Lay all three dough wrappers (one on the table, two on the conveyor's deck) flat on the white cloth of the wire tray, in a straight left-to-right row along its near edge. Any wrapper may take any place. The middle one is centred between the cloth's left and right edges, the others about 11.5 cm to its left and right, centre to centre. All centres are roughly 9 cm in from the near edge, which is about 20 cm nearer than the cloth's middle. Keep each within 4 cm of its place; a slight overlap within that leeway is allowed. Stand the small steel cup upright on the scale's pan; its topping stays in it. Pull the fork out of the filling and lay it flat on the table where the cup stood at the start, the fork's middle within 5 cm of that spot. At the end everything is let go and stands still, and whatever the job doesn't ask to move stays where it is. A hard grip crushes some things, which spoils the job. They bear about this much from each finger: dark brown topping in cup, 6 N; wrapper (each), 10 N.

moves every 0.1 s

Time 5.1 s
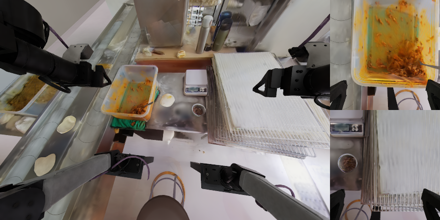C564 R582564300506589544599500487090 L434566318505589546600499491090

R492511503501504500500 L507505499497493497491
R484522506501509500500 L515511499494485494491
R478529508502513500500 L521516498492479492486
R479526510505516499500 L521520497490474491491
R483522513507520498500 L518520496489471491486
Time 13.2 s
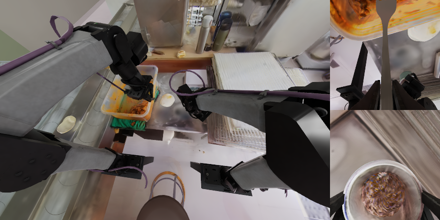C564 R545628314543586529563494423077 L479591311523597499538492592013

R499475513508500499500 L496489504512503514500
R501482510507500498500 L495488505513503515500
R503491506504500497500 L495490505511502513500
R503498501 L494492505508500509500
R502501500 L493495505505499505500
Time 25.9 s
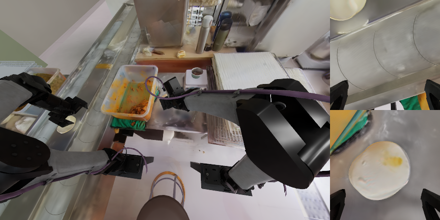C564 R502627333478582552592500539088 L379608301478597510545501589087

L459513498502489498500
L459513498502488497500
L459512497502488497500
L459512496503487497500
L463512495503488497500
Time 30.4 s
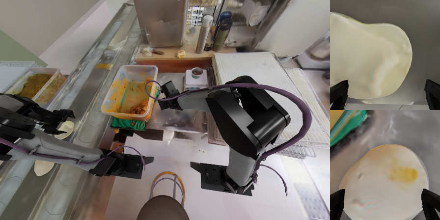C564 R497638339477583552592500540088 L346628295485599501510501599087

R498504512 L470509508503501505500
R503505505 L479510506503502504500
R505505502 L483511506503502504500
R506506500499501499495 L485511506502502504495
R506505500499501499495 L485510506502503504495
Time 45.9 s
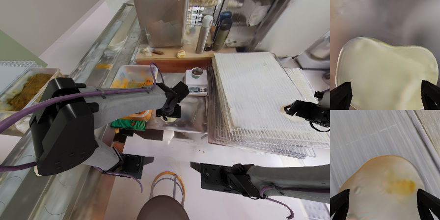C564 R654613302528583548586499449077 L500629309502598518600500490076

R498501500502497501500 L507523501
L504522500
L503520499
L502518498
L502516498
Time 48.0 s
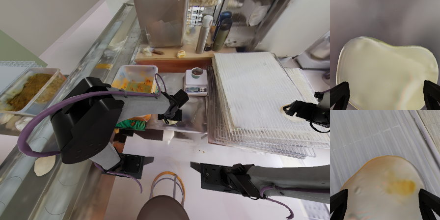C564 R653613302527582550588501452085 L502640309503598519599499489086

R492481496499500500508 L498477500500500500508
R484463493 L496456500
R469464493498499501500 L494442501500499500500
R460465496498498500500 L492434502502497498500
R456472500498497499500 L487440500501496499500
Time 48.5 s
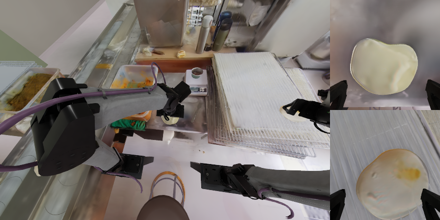C564 R645606300525584549588502453088 L503626310505598521599497489090

R451485500496497500500 L480448496499496502500
R452492499495498501500 L477451497498495502500
R454492497495499500500 L478450498498494502500
R456489498496499499500 L473450497499493501500
R456488498497499499500 L469452497499492500500
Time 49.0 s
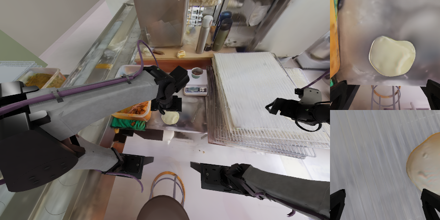C564 R626606301518587546591502459088 L497610311503598520600499493090

R457488498497500499500 L465456495499492500500
R457489497497500499500 L459467495499490500500
R457490497496500499500 L455477495500489500500
R458491496496500499500 L451485494500488500500
R458492496496500499500 L449492493499488501500
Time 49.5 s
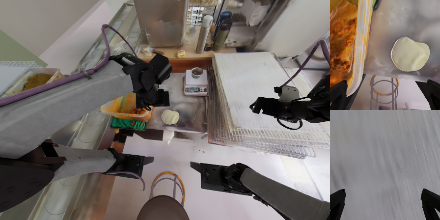C564 R607605302515589543594502465088 L482601311500598521600499507090

R458493495496501499500 L450494494499489500500
R458493495497501499500 L452494495500490500500
R459492495497501499500 L453494494500490500500
R459492495497502499500 L454494494500490499500
R461493495497502499500 L455494494500490499500
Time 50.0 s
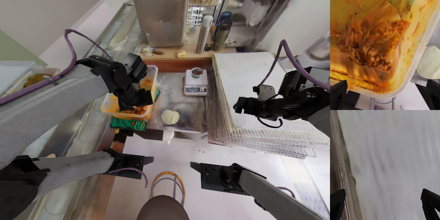C564 R588605303510591539596502471088 L463600310496598520597500523090

R461494494497502499500 L455495493500490499500
R461494494496503499500 L456496492499491499500
R462493494497503499500 L458496492499491498500
R462492495497503498500 L458496492499491498500
R464490497498503498500 L460496492500492498500
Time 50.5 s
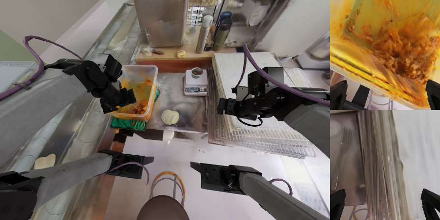C564 R569606302507594533597502476088 L443600310491598519592501539090

R464489499498503498500 L461496492500492498500
R465489502499503498500 L461496492500492497500
R465490503500503498500 L461497493500492497500
R465491503500503498500 L462497494501493497500
R466496504500503498500 L463497493501493497500
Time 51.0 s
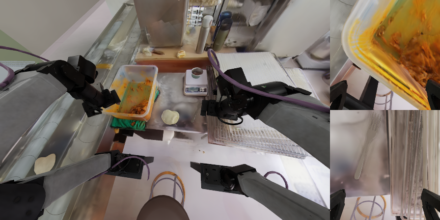C564 R552607301505596528598501480088 L425600308488598516585502553090

R466500505501503498500 L463497493502492497500
R467504505501503498500 L464496493502491497500
R466505507502503499500 L465496489502492498500
R465504510503503499500 L467496486503492498500
R464503512504502499500 L468495484503493498500
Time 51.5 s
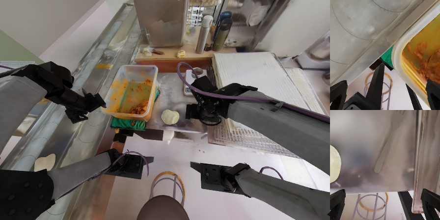C564 R536615300505598521599498483088 L408601301487598512575502566090

R462503513504501500500 L470497480504493498500
R461503513504501500500 L471499477504493499500
R461504513504501500500 L473500475504493499500
R460504512503501500500 L473501475504493499500
R460505511503500500500 L473502475505493500500
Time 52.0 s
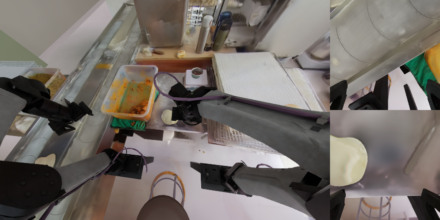C564 R520622301505598518599498486088 L394602290486599509564502577090

R460505511503500500500 L473504476505494500500
R460505510502500500500 L473505477505493500500
R459506510502500501500 L471504478505493501500
R459506509502500501500 L471505479505493501500
R471501506 L470508478504492500500
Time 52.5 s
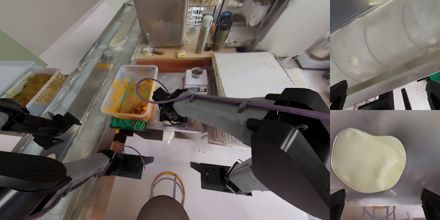C564 R505629303504599516599498489088 L382605278484598508553501585090

R483495505 L470509478504492500500
R494490505 L470509479504492500500
R496489506503501500500 L468507479505492501500
R496489506 L466506479505492502500
R496489505 L465504480505492503500
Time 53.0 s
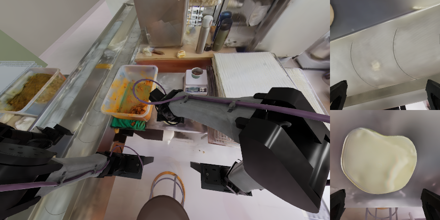C564 R502629303503599517599499488088 L371612265486599505539501592090

R498491504 L462501480505492504500
R501495500 L460500480505492504500
R503497500 L460499480505491504500
R502498500 L461500479505491504500
R501498501 L462501478504491504500
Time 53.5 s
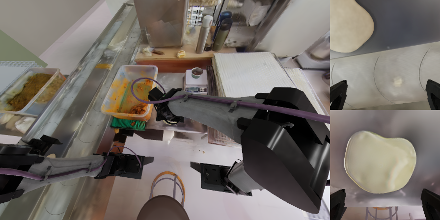C564 R502628304504598517599498488089 L359615254485599503526501596090

R500498501 L464501479504492504500
R500498501 L472498487504494504500
R499498501 L475497490504495504500
R499498501 L478496491504496504500
R499498501 L478497490504495504500
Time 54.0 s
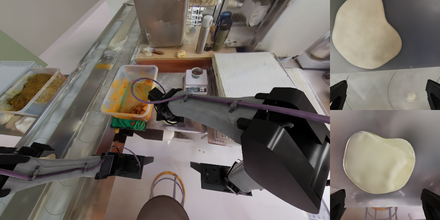C564 R502628304504598518599498488089 L350618248484599502518501598090

R499498501 L480497491504495504500
R499498501 L483496493504496503500
R499498501 L484495495504497503500
R499498501 L485495495504497503500
L486495496504497503500
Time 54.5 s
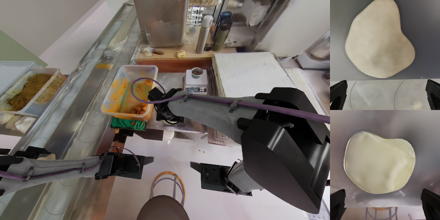C564 R502628304504598518599498488089 L346619244484599502514501599090

L486495496504497503500
L487495496504497503500
L489495498504498503500
L491494500504498503500
L492494501504498503500
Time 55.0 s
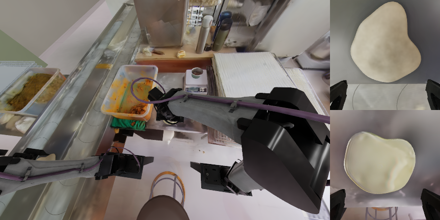C564 R502627304504598518599498488089 L344620242484599501513501599090

L492494502504499503500
L492494502504499503500
L492494502504499503500
L494495501503499503500
L496497501
L499498501
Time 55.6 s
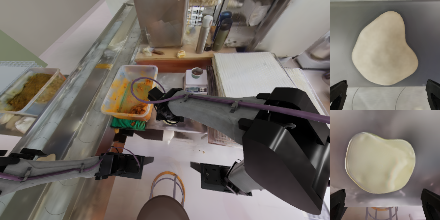C564 R502627304504598518599498488089 L343618243481598504512498599090

hold
hold
hold
hold
R498512498 L502511498
R496525496 L505523497
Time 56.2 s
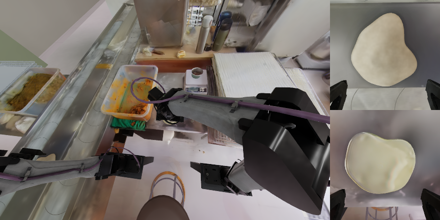C564 R502627304503598519599499488089 L342619243480598504512498599090

R498534495 L506532497
R501542493 L507535498
R504538495497501497500 L500526500
R505532498497501497500 L496518500
R506524506497501498500 L489512501
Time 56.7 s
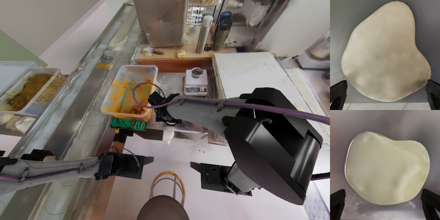C564 R500633305501598521599501489089 L342628242480598504511498599090

R508521512497501497500 L484509502
R508521512496500497500 L484507503
R507519511497500497500 L487505503
R505517505497499498500 L496506503
R504517500496498498500 L500507502
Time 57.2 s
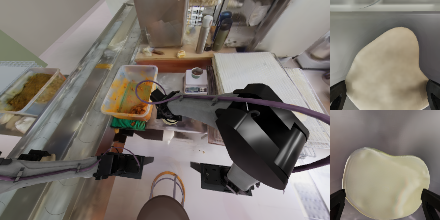C564 R501635309502598521599501487089 L337629242479598504511498599090

R503517498496498498495 L502506502500500498495
R504516498496499498495 L502506502500500498495
R503516497496499498495 L502506503500501498495
R503516497496499498495 L502506503500501498495
R503516497496499498495 L502505502499501498495
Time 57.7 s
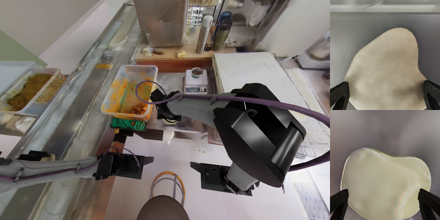C564 R501636309502598520599500488081 L337629242479598504510498599081

R503513497497500498495 L503505502500501498495
R503511498498500499495 L503505502500501498495
R502510498498500499495 L504505503500501498495
R502505497499500499495 L504505503500501498495
R502505497499500499495 L504505503500501498495
